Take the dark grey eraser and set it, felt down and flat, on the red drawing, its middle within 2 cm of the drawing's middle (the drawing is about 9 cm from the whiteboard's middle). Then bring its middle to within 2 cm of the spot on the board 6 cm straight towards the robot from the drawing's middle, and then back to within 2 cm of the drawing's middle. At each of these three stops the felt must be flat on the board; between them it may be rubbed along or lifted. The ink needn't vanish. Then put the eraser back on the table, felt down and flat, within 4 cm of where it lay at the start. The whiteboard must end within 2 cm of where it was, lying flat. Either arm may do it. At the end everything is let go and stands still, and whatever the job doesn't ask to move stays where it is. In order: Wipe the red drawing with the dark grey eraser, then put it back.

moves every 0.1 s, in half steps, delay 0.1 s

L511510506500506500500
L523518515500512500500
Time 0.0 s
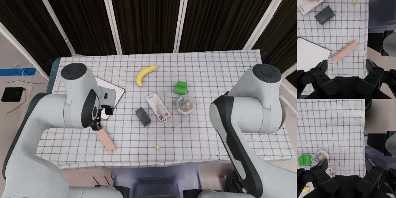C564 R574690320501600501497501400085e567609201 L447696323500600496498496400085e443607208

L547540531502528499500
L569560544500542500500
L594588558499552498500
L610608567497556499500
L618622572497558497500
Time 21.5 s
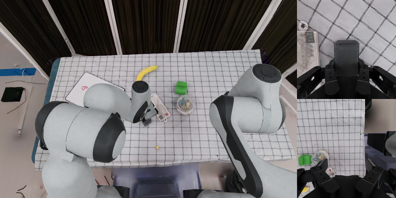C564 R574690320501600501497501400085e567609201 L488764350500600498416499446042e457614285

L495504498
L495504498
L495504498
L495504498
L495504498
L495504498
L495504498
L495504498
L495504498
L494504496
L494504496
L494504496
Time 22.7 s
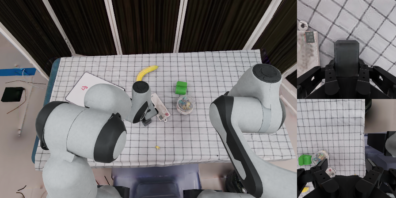C564 R574690320501600501497501400085e567609201 L488764350500600498416499446042e457614285

L494504496504498500533
L494504496504498500533
L494504496503498501533
L493500494503498501527
L497478493502498499518
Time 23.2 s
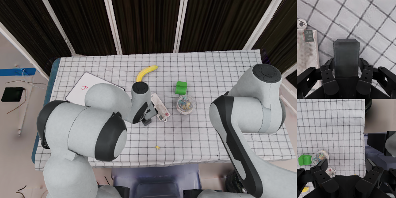C564 R574690320501600501497501400085e567609201 L488766350500600499416499446061e457614285

L500458494502500499510
L500426494
L499396492
L497380486
L495374483
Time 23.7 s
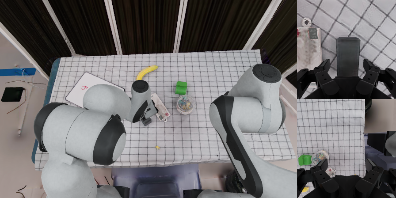C564 R574690320501600501497501400085e567609201 L488758352500600501417500445075e456612281

L493392477
L491414476
L490444474
L488466475
L491480476493502498500
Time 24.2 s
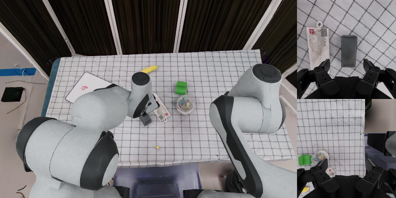C564 R574690320501600501497501400085e567609201 L488746352499600503417501445075e454606271

L491484478493502498500
L493484481
L493482483
L494482485
L494484490
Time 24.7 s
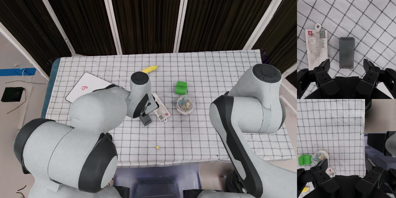C564 R574690320501600501497501400085e567609201 L488745350500600500417500445075e454606270

L497490493
L499496496
hold
L503504501
L501504502
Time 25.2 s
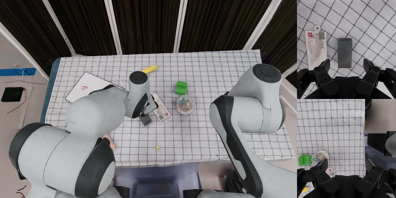C564 R574690320501600501497501400085e567609201 L487743349500600500416500445075e453605267

L501504504
L501504504
L501504504
L501504504
L501504504
L501504504
L501504504
L501504504
L501504504
L501502504
L502502506
L502500506
L502500506
L501500504
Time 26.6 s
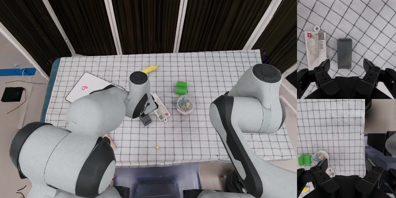C564 R574690320501600501497501400085e567609201 L487744349500600499416499445075e453605268

hold
hold
hold
hold
hold
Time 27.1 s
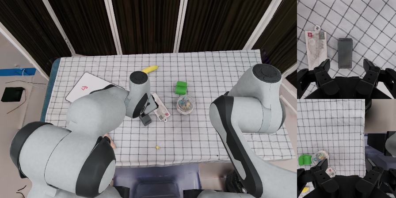C564 R574690320501600501497501400085e567609201 L487744349500600499416499445075e453605268

done
